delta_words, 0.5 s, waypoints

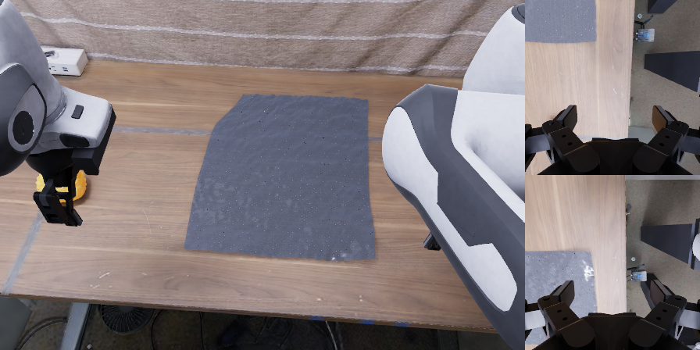R 239 547 334, -2 100 2, -11 1 -99, 85. L -275 564 382, 1 100 2, -6 2 -100, 85. Camera 871, 0 80 60, 100 0 0

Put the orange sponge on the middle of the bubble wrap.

L left 127 down 73 away 139 tipnear 1 ccw 6 tipleft 1
